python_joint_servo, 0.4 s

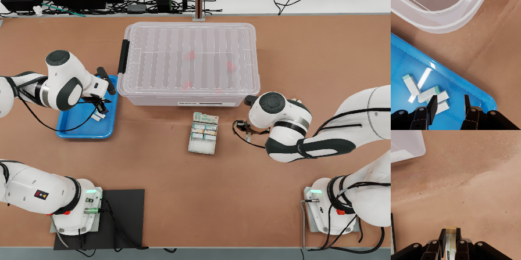R joints 46 -3 6 -155 -13 155 77, 257 -204 94, 10 -4 -99, -22 -98 2, 18. L joints -20 -12 5 -161 3 150 41, 365 436 115, 1 -1 -100, -84 -54 0, 42. Camera -82 21 1040, 35 1 -94, 0 -100 -1
right.servo_j([0.802, -0.049, 0.113, -2.713, -0.222, 2.697, 1.347])
right.gripper.move(0.018)
left.servo_j([-0.352, -0.211, 0.090, -2.802, 0.047, 2.610, 0.724])
left.gripper.move(0.042)

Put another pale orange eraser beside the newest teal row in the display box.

right.servo_j([0.852, 0.057, 0.172, -2.576, -0.371, 2.691, 1.320])
right.gripper.move(0.000)
left.servo_j([-0.312, -0.063, 0.141, -2.688, 0.022, 2.629, 0.737])
